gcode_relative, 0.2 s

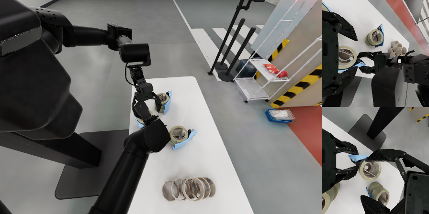R 339 2 107, -27 45 -85, 85 52 0, 41. L 377 32 167, 22 -52 -83, -91 -41 1, 95. Camera 403 -301 717, 5 60 -80, 100 -7 0

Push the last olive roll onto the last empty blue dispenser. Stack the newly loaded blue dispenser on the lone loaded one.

T1 G91 G1 X-0.4 Y0.7 Z-1.3 A0.1 B0.2 C-0.1 S0.0
